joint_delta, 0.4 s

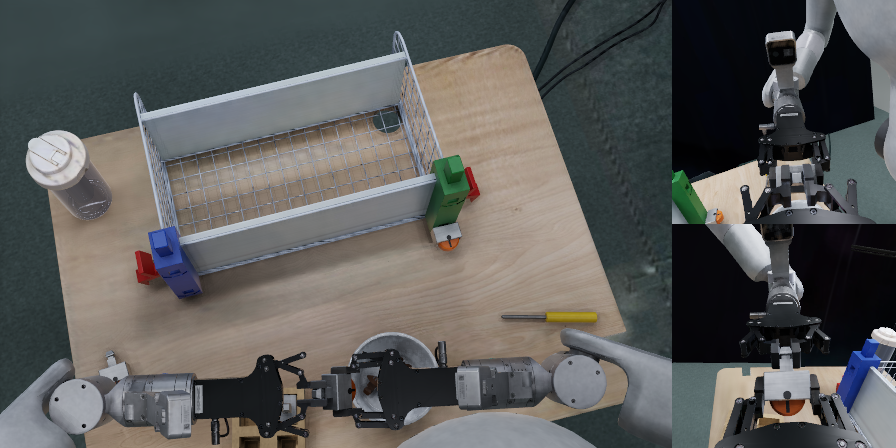R joints -9 51 -45 -116 16 -23 23, 219 37 257, 20 98 -2, 96 -20 19, 40. L joints -44 65 90 -98 -54 -48 -55, 223 71 277, -21 -98 2, -96 20 -19, 12. Camera 110 77 1217, 30 -8 -95, -25 -97 0

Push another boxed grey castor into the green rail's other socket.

R501500500501501500500460 L500500500500500500500522
